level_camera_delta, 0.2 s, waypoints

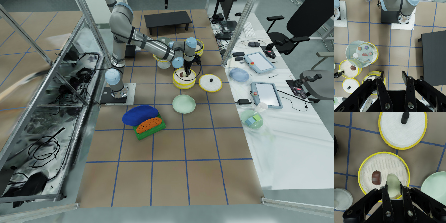R 163 880 881, 0 100 0, 21 0 -98, 36. L -15 560 1377, -1 100 0, -7 0 100, 57. Camera 998, -1 87 49, 100 1 0

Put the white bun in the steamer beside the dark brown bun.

R500507500500500500499 L500500500500500500499
